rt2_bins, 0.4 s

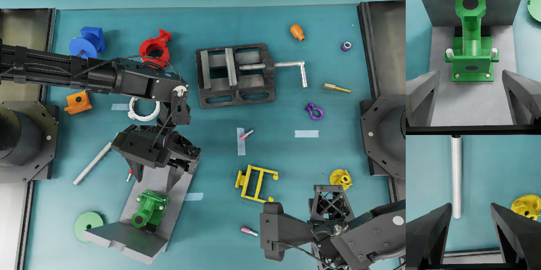R -192 -222 93, 5 -20 -98, 100 -3 6, 35. L -108 114 102, -72 27 -64, 36 93 -1, 57. Camera -142 2 673, 23 2 -97, -1 -100 -2

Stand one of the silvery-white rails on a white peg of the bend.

0 123 125 117 120 133 123 136 128 128 128 128 128 128 64
